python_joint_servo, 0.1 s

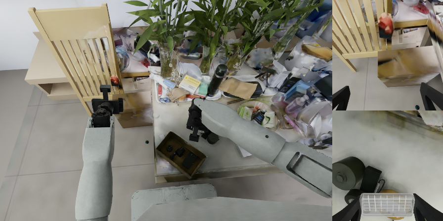R joints -22 -32 55 87 55 23 90, 439 -152 507, -15 -18 -97, 38 90 -23, 61. L joints -6 9 0 -98 1 41 0, 596 288 611, 78 8 -62, -1 -99 -14, 89. Torso joints -445. Base. Head -6 63. Camera 162 52 1324, 44 -5 -90, -10 -100 1
right.servo_j([-0.386, -0.553, 0.964, 1.522, 0.954, 0.401, 1.578])
right.gripper.move(0.061)
left.servo_j([-0.102, 0.151, -0.002, -1.706, 0.009, 0.711, -0.007])
left.gripper.move(0.089)
torso.move(-0.445)
base.move(0.000, 0.000, 0.000)
head.move(-0.102, 1.107)

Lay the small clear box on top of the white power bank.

right.servo_j([-0.375, -0.638, 0.960, 1.600, 0.935, 0.439, 1.527])
right.gripper.move(0.056)
base.move(0.000, 0.000, 0.001)
